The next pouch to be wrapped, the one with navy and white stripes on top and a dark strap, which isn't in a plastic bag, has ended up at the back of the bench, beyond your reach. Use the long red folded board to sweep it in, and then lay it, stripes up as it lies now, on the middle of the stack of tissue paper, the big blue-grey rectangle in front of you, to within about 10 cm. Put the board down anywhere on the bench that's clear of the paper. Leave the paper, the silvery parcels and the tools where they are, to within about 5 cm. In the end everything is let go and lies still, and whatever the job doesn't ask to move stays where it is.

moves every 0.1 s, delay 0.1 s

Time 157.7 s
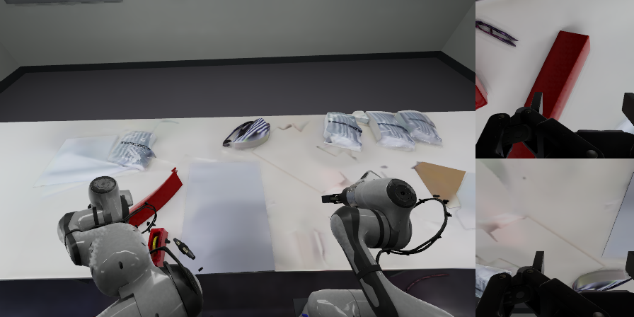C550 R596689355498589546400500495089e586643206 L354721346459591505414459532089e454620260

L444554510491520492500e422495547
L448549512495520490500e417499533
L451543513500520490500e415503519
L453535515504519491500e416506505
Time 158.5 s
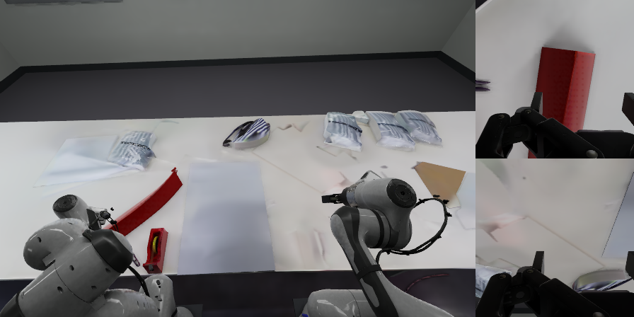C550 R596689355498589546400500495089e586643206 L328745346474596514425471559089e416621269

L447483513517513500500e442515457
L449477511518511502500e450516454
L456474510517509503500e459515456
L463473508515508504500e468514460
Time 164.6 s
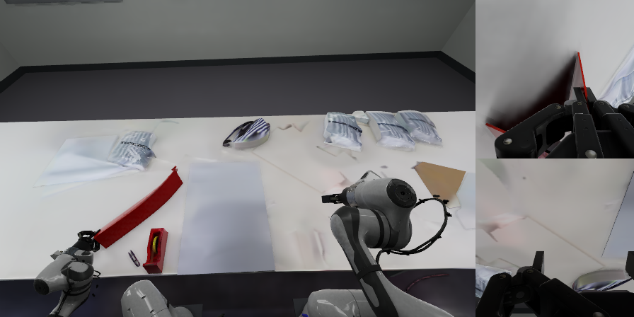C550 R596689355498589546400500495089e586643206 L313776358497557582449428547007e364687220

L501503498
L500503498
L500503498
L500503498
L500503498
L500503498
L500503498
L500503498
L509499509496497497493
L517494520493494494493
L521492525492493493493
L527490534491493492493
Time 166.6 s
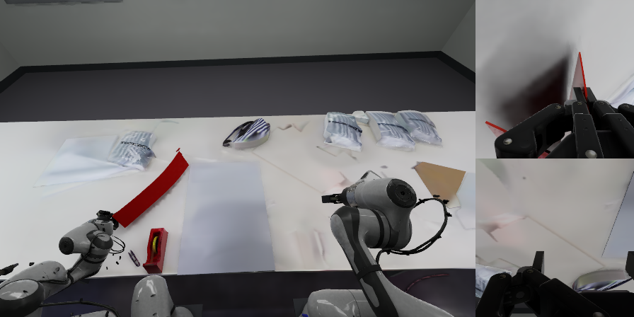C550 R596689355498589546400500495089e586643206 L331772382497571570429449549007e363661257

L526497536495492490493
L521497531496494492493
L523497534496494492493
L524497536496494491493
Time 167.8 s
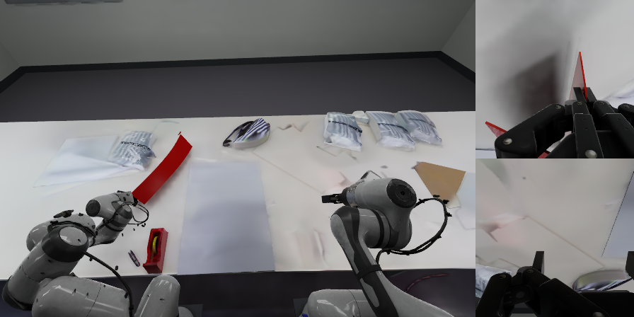C550 R596689355498589546400500495089e586643206 L349768409498578562414467539007e377651288

L534509536497494492493
L530510528497496493493
L532510530498496494493
L532511531498495495493
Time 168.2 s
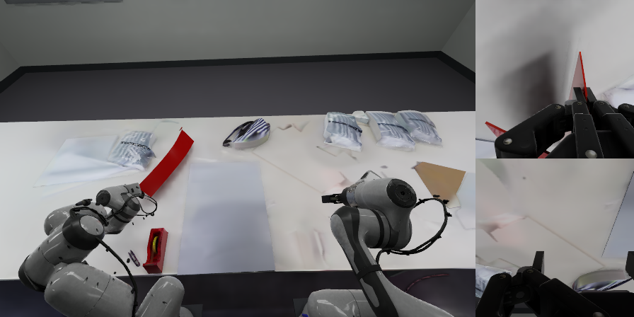C550 R596689355498589546400500495089e586643206 L356767418497579561411470535007e383650297

L534513534499494496493
L529514527499496496493
L532515529499496497493
L532517529499495497493
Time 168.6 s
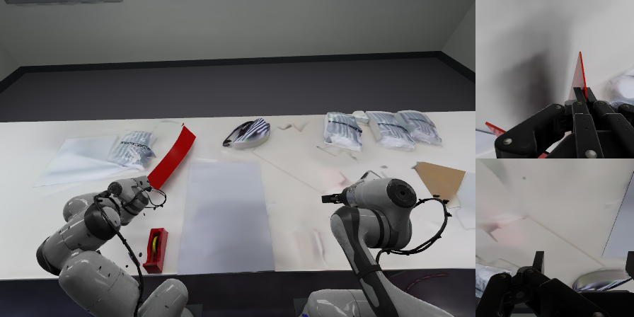C550 R596689355498589546400500495089e586643206 L363765428494579561410469531007e391650306

L534519533499494498493
L530520525499495497493
L532521527499495498493
L532524527499495498493
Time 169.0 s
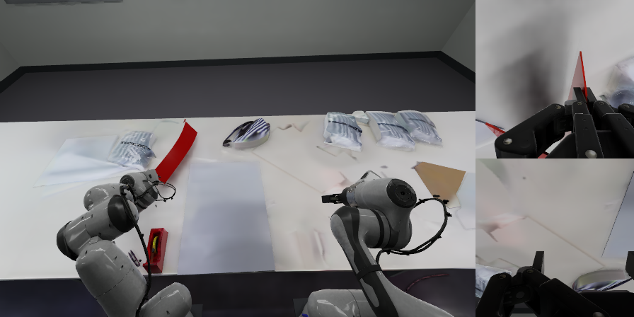C550 R596689355498589546400500495089e586643206 L370764437490578562409467526007e401650314

L533526529498495499493
L539528532499496502493
L542532533500497504493
L539536530500497505493
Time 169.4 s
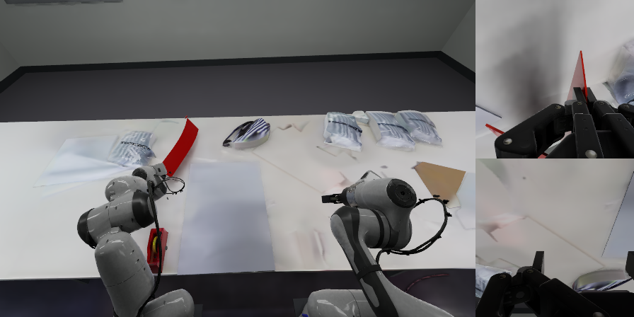C550 R596689355498589546400500495089e586643206 L378760446484576563410463521007e414652321

L539541527501499509493
L538544526501500512493
L532545521501500512493
L533546520501501514493
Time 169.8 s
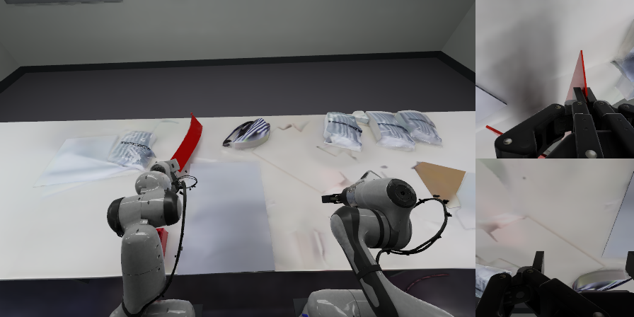C550 R596689355498589546400500495089e586643206 L391760456474570566415451519007e434658328

L531547519501501515493
L527547517501501515493
L519547511500501511493
L514547509499502510493
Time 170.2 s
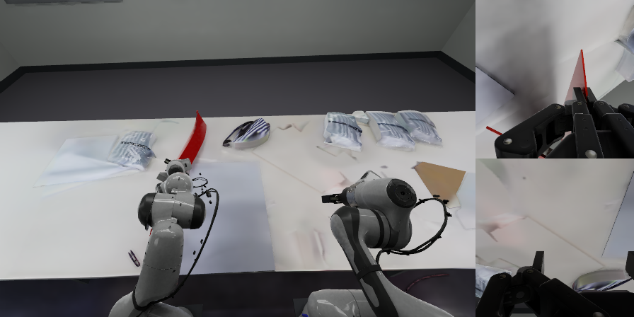C550 R596689355498589546400500495089e586643206 L400761462467564569421441517007e448665331

L508547506499501510493
L504546504498501509493
L505546503498500508493
L506546502498500507493
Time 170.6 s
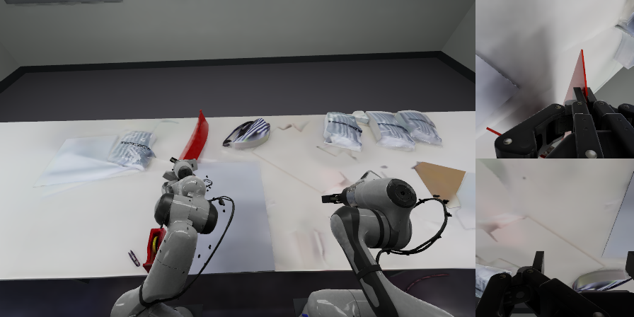C550 R596689355498589546400500495089e586643206 L403761465463559571426434516007e457673332

L505546500497500506493
L503547499496500506493
L502547499496500505493
L500548498495500505493
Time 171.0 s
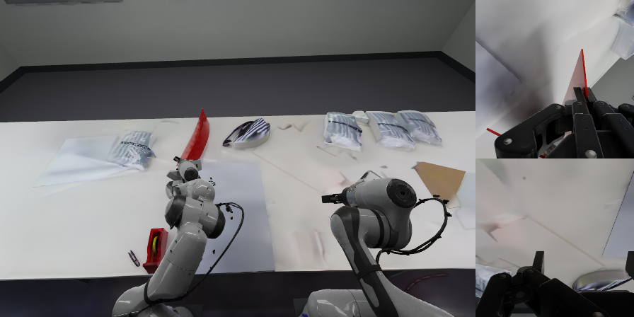C550 R596689355498589546400500495089e586643206 L407761467460555573430430515007e463678332

L497548496495500503493
L495549494494500502493
L492549492494499501493
L491548491493499501493
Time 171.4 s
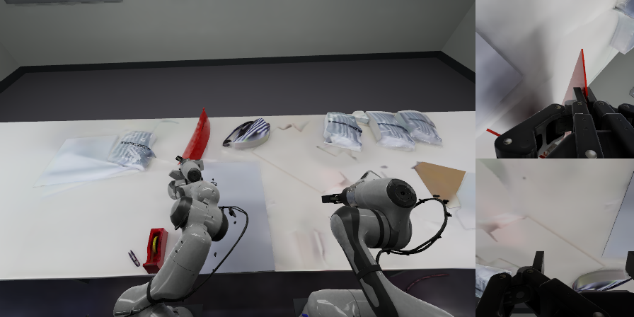C550 R596689355498589546400500495089e586643206 L408761469459553574432428514007e465682332

L491548490493499501493
L492548490493499501493
L492545491493500501493
L494538492494500501493
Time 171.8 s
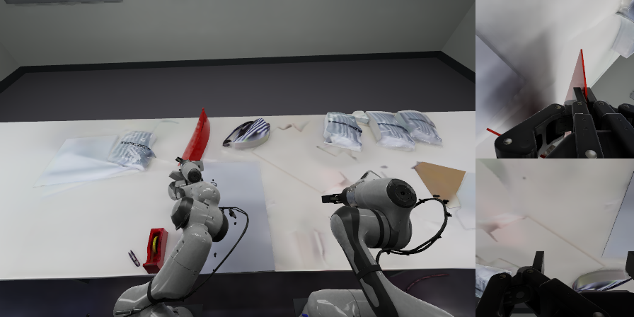C550 R596689355498589546400500495089e586643206 L407766468458555572432429515007e465684332

L495526495496501501493
L498515497497501501493
L501505499
L502499499
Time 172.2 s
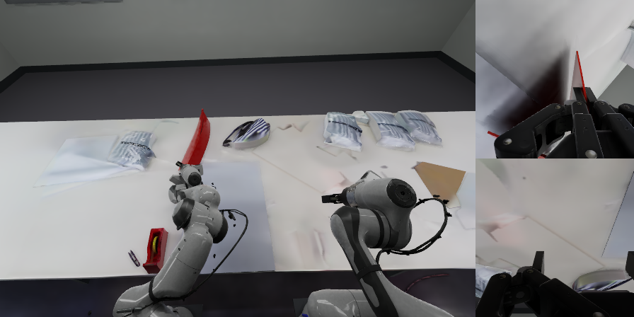C550 R596689355498589546400500495089e586643206 L405773467457556571432429516007e465689333

L503498499
L502497498
L501498498
L501498498
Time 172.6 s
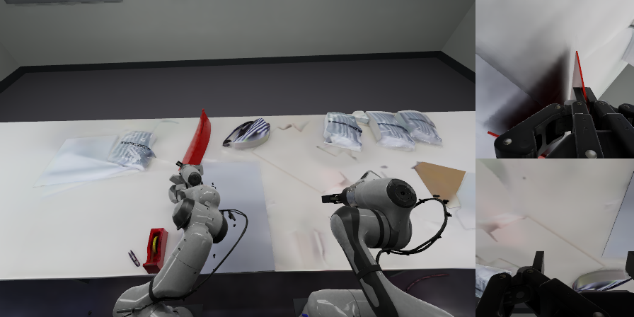C550 R596689355498589546400500495089e586643206 L406773467458557571433428517007e465689333

L501498498
L501499497
L501499497
L500500497
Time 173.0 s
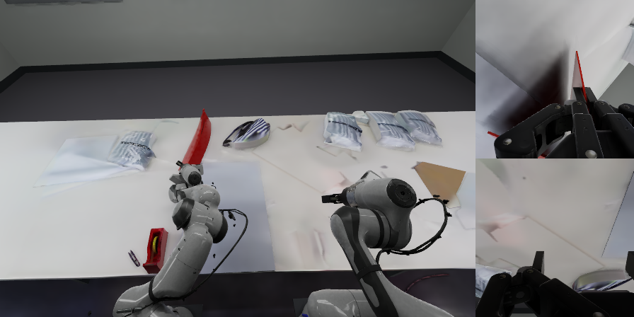C550 R596689355498589546400500495089e586643206 L406773467458557571433428518007e465688333

L499500497
L499500497
L498500497
L498500497
L498500498
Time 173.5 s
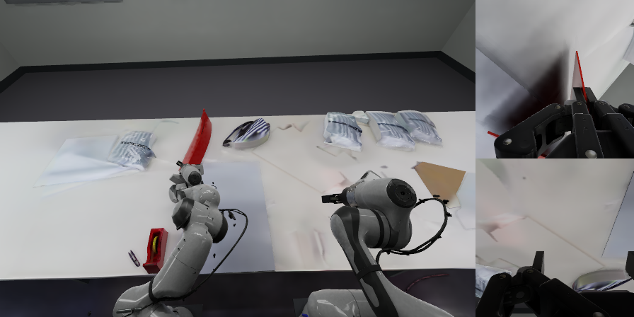C550 R596689355498589546400500495089e586643206 L406773467458557570432429518007e465688333

L498500498
hold
hold
hold
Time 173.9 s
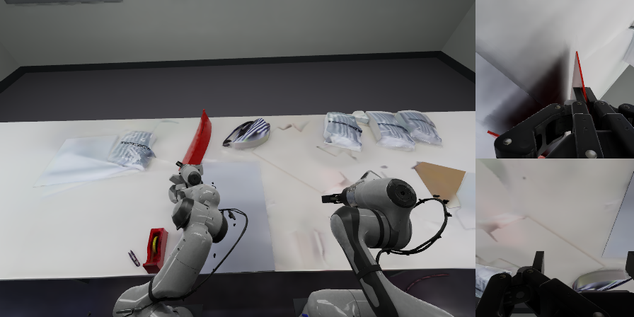C550 R596689355498589546400500495089e586643206 L406773466458558570432429518007e465687333

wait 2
L513499501501503500493
L525499501501506500493
L536498502501509500493
L541497502500510500493
L541495503500510500493
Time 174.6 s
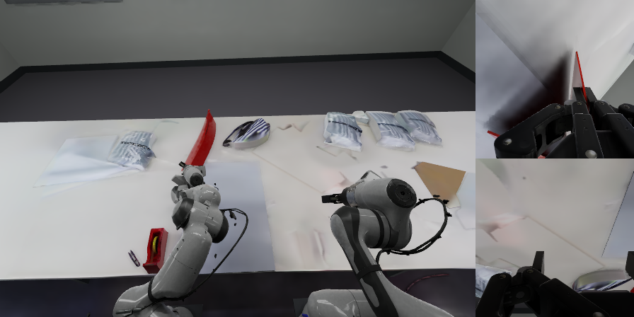C550 R596689355498589546400500495089e586643206 L416774466463558573433429523007e466685332

L538495503500510500493
L537495503501510500493
L536496503501510500493
L535496503501510500493
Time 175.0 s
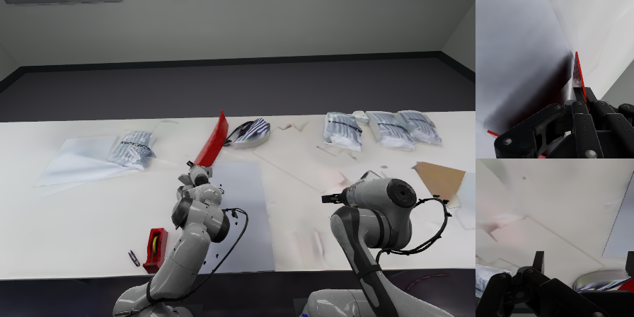C550 R596689355498589546400500495089e586643206 L427773467470558576436429529007e466682332

L536497503501511500493
L538498506501511500493
L539498508501511500493
L540499514501511501493
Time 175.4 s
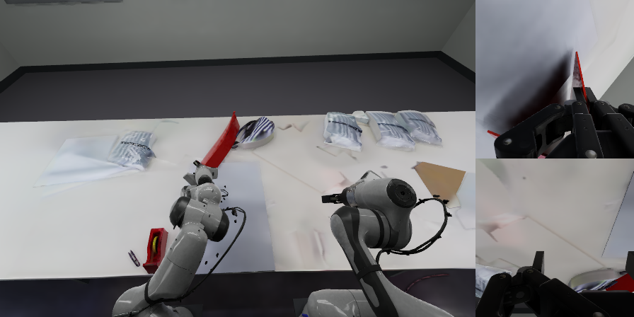C550 R596689355498589546400500495089e586643206 L439773468478558578439429535007e465680331

L542499520501511501493
L532500521501509500493
L532502527501509500493
L532504532501509500493
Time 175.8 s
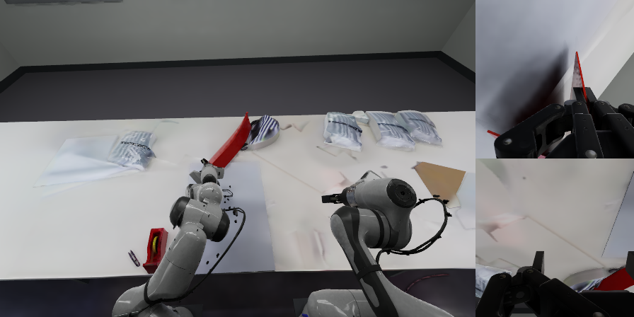C550 R596689355498589546400500495089e586643206 L451771470485558580443429541007e465680331

L529505534501509500493
L533506537502509500493
L536508538502510500493
L534509536502509500493
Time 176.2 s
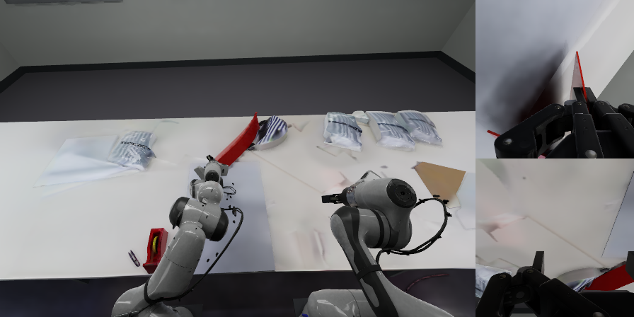C550 R596689355498589546400500495089e586643206 L460770477492558581446429546007e464684333

L537509536502511500493
L539509536502512500493
L531509531502510500493
L530509525502511500493
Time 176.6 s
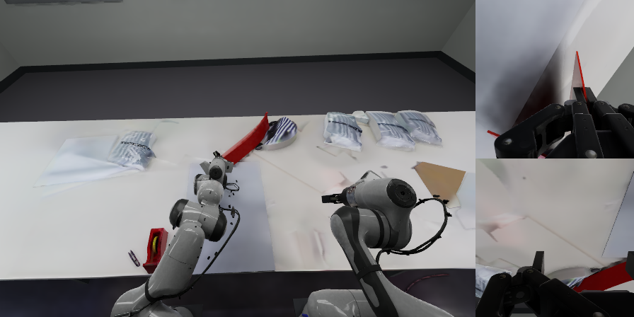C550 R596689355498589546400500495089e586643206 L472770484501558581451429551007e461690335

L531510519502513500493
L534510513501516500493
L533510508501517500493
L529510505501517500493
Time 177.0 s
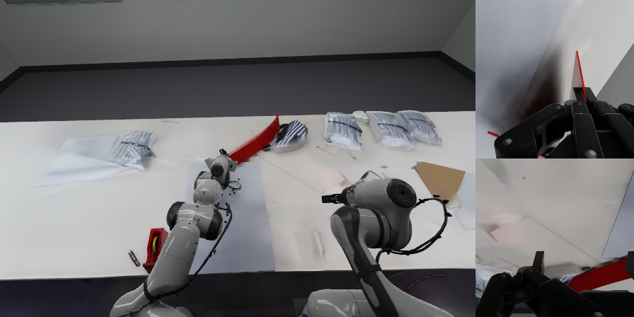C550 R596689355498589546400500495089e586643206 L483770487513558581459429557007e456695337

L525510502501517500493
L523512500501516500493
L521513499500515500493
L521515494500514500493
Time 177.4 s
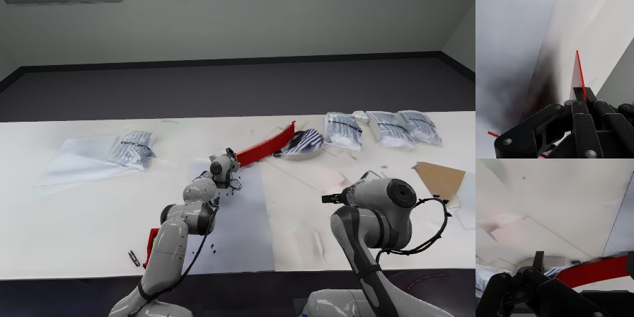C550 R596689355498589546400500495089e586643206 L495768486529557577471428563007e450696338

L521517490500512500493
L521519483499510500493
L522522475498509500493
L514523478498506501493
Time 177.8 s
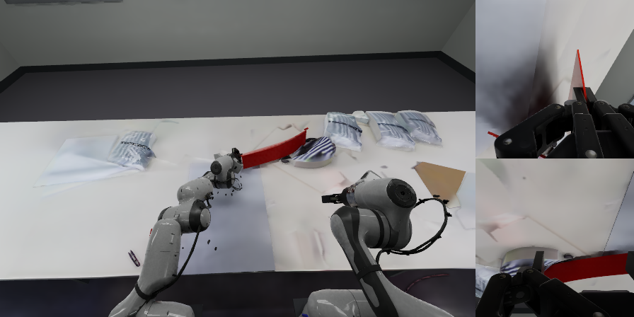C550 R596689355498589546400500495089e587643206 L506767482539555573480427566007e446696339

R506508511498495499500 L513522475498505501493
R512516522495490498500 L512520472498505501493
R513518525495489497500 L507519475497504501493
R516522534493487497500 L510518471497505501493
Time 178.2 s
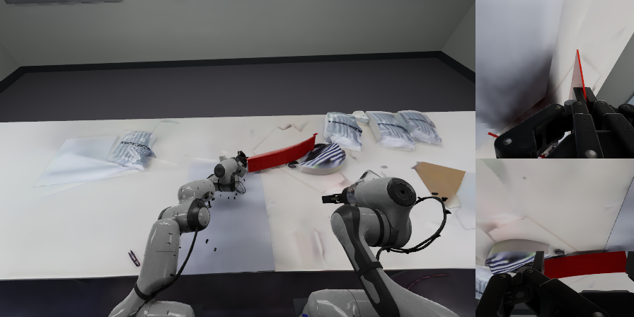C550 R597692357496590544401501490089e588640210 L516768476545554571484427566007e446695339

R518523539492485496500 L511517469497505502493
R517519535493487496500 L507517473497504502493
R519520538492486495500 L509518470497504502493
R520521540492485495500 L511518469498505502493
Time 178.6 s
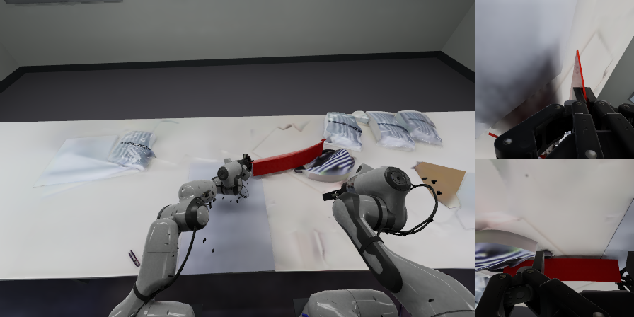C550 R601699365494592538403502478089e592631222 L524768468549555568488427567007e446691338

R518518535493486495500 L507518473498504502493
R519521537493486495500 L511519471497504502493
R520523539493485495500 L513519470497504502493
R518520534494487495500 L509518474497503502493
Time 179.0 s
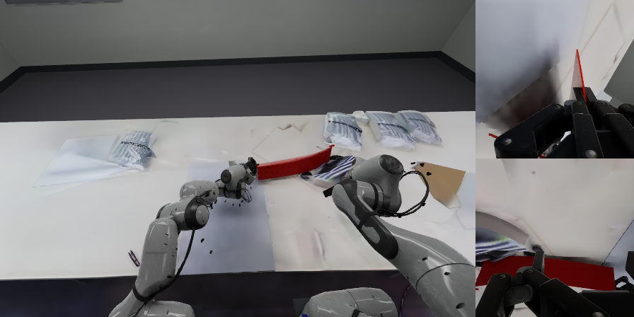C550 R604705374492595530407504464089e595623237 L532768460553555564493427568007e447688338

R518523536494487495500 L511518472498504501493
R517526537494486495500 L513518470498504501493
R514523533495487496500 L509518474498503501493
R514527534495487497500 L511518472498504502493
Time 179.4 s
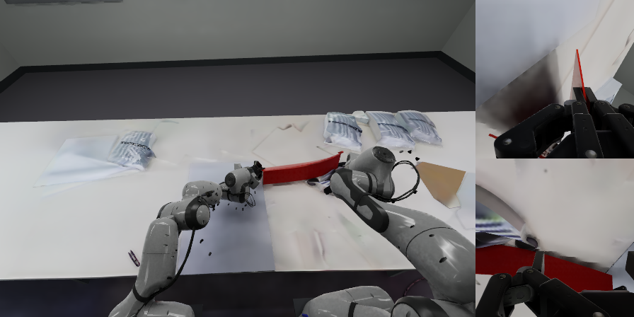C550 R609712382494597523412506453089e596619252 L541768452557555561497427568008e449686337

R513530536495487497500 L513517471498504502493
R511527533495489498500 L510517474498503502493
R511531534495489498500 L511517476498502502492
R511533535495488498500 L511517478498501502492
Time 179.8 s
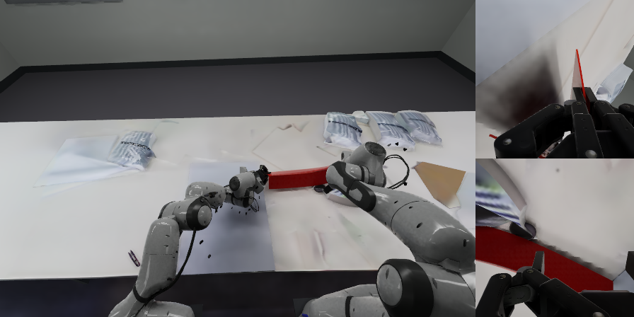C550 R611721389494598517418505443089e594618267 L550768444561555558501427568008e451684336

R510530532496489498500 L507517483498500502492
R511532533496489497500 L504518496497497502492
R511534535495488497500 L501519508497493502492
R510530532496489497500 L496519515497491502492
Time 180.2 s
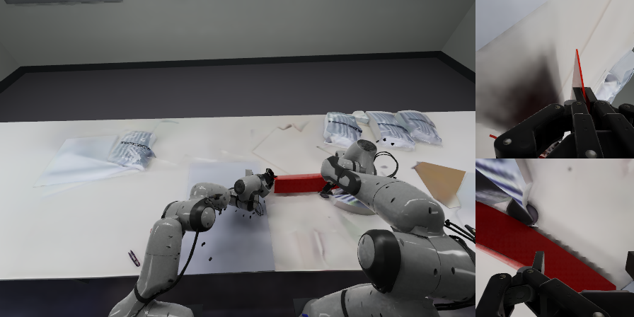C550 R614731396495599511425503434089e591619282 L557768438562555556503427568008e456683335

R511533534496489497500 L495520529498488502492
R511532533496489497500 L494520538498486501492
R510530531496489498500 L493520543498484500492
R508521525497492498500 L492520537498487500493
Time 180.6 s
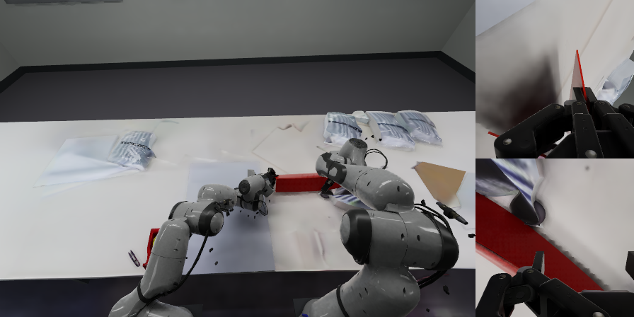C550 R616740403498600505433502426089e587623295 L558768443557556560499427568007e463684333

R507518521497493499500 L493521533498489499493
R506514518498494500500 L491522532498489498493
R504512516498495501500 L489522532497489498493
R504511514498495501500 L489521531498489498493
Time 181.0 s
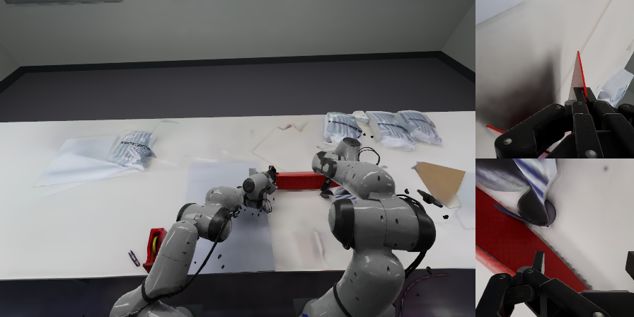C550 R618746408500600503437502422089e585627304 L559770447553557563497427568007e469687331

R503509512498496501500 L490518528498490498493
R502508511498496501500 L491517525498491497493
R501507510499497501500 L491516524498491497493
R500506509499497502500 L490517523498491497493
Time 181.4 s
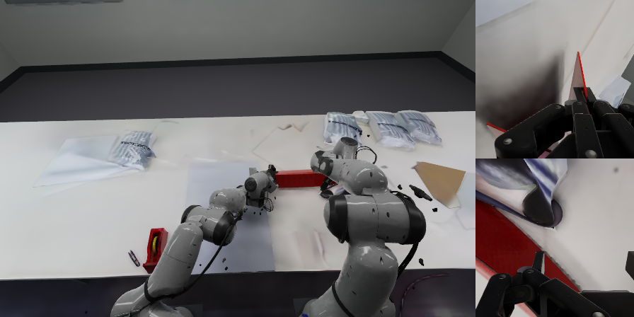C550 R619750411502600501440502420089e584630309 L559771451551557565494427568007e472690330

R500506509499497502500 L490516523498491498493
R500504507499497502500 L491516520499492498493
R500502506 L491514518499493498493
R499500504 L491514515499494497493
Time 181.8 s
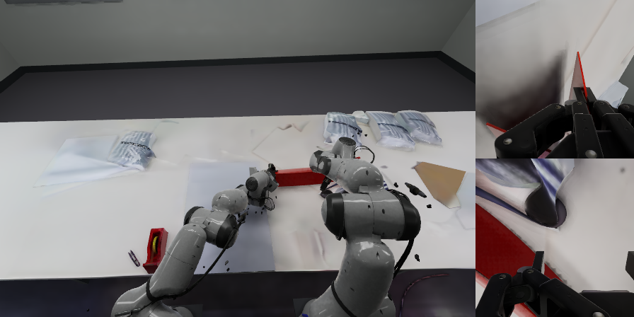C550 R619751412502600500442501419089e584631311 L559772453549557566493427568007e474692329

R498499503 L490514515498494497493
R498498503 L489514514498495497493
R498498502 L489514514498495497493
R498498502 L490511513499495498493
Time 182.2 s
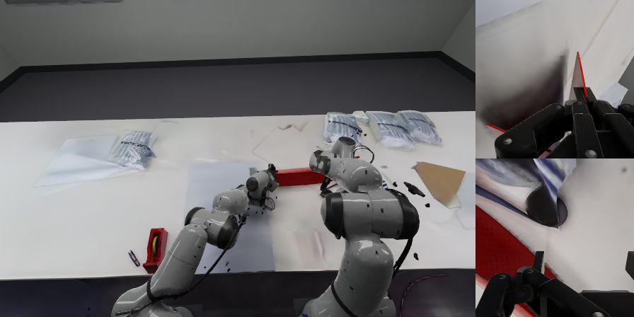C550 R619751412501600500442501418089e584631311 L559774453548557566491428569007e474695329

R499499502 L492505512500496498493
L495499510
L498499505
hold
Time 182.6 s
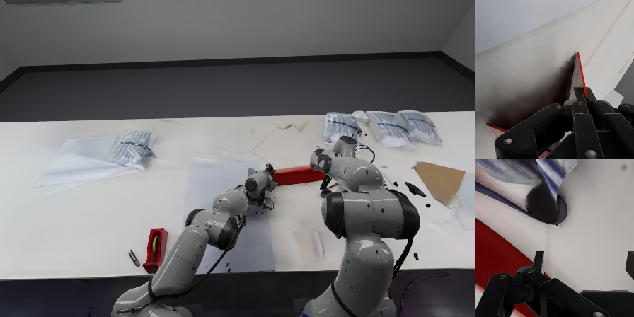C550 R619751413500600500442500418089e584631311 L556775456547557568488428568007e474698329

hold
L501499498
L501499498
L501499498
L501499498
L501499498
L501499498
L501499498
L501499498
L501499499
hold
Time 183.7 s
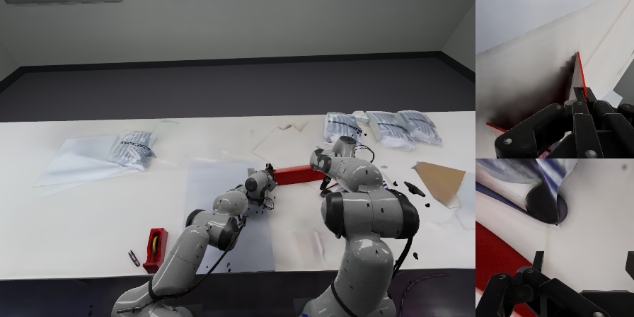C550 R619751413500600500443500418089e584631312 L557775456547556568487428568007e475699329

hold
hold
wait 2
R513507500500499500500 L499499500500500501531
R526515501500497500500 L499499500500500501531
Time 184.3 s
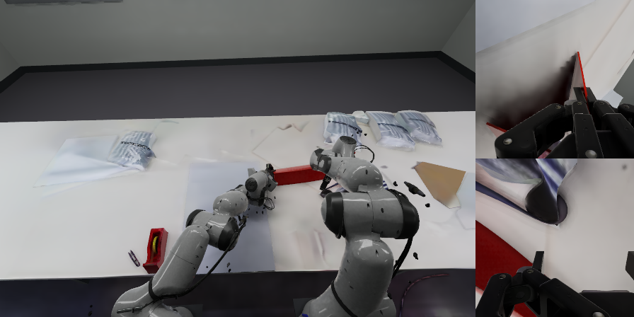C550 R619751413500600500443500418089e585632312 L557775456547556568487428568008e475699329

R533519502500496500500 L499499500500500501529
R539526504500496500500 L499499500500500500519
R539530507501495499500 L499499499499500500509
R533528509501495499500
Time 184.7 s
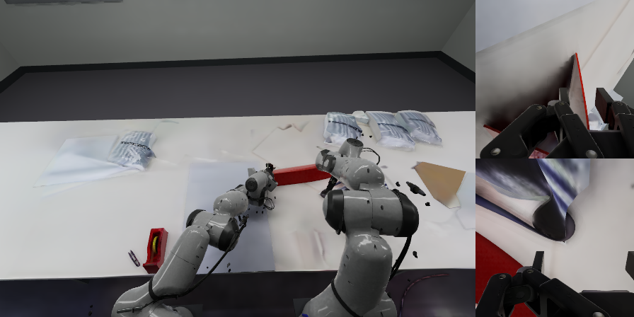C550 R629756412499600499445499416089e587635316 L557775456547556568488428568037e475698329

R527534509501496499500 L485498495
R522539509501496499500 L471495491
R514532509501497499500 L471495492
R509536508 L465489488
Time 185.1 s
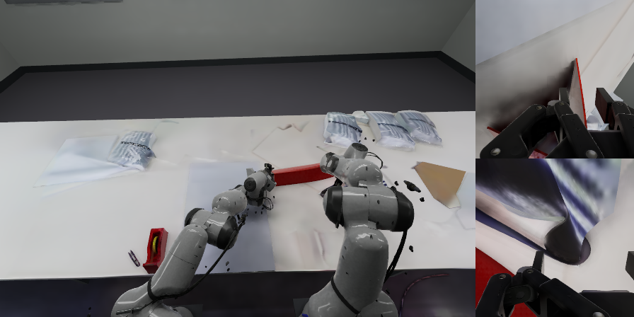C550 R637765412499600498448498415089e590640321 L552775456546558568486429570037e472694330

R505539508 L463485484501500500500
R502532507 L470485484
R502531506 L470479481500499500500
R502528506 L471472479500498499500
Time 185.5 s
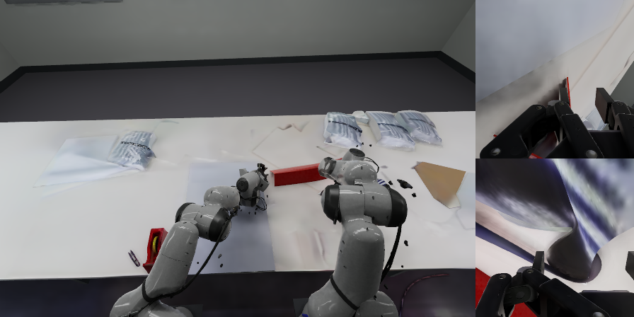C550 R637775413500600498448498414089e591644326 L542773454544558568485430570037e466684332

R502525506 L472469479500497499500
R502522506 L470465478498495498500
R502520505 L469462478497493497500
R502518505 L469459477497492497500
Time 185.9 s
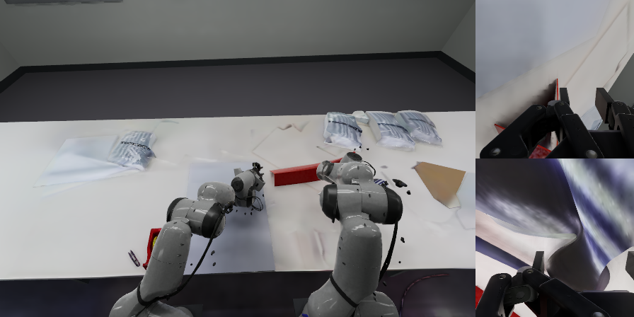C550 R637781413500600498448498414089e592648329 L533764450542559569481431570037e462672330

R502513505 L477468481498494497500
R501509505 L475470480498494497540
R501505505 L471471480498493497540
R501503505 L467469480498491497540
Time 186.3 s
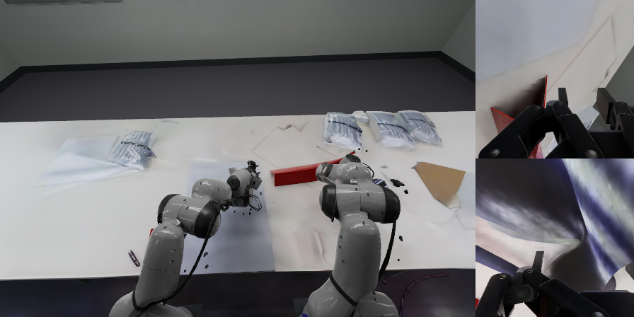C550 R638784413500600498448498414089e592649330 L526756445538560570475434571050e459660326

R501502504 L475474483499493497539
R501502504502499500460 L474475481498493497529
R501503503502499500460 L470477479498492497519
R500502502501499500460 L466478479498491497509
